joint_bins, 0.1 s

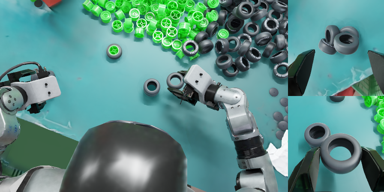R joints -32 -35 19 -3 15 26 53, 291 -53 73, 29 79 -54, 93 -37 -3, 48. L joints 26 70 31 -40 7 44 -59, 196 306 105, 41 5 -91, -82 -40 -40, 71. Camera 96 2 722, 21 4 -98, 19 -98 0

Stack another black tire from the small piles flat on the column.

128 128 128 128 128 128 128 118 129 128 128 128 128 128 128 225
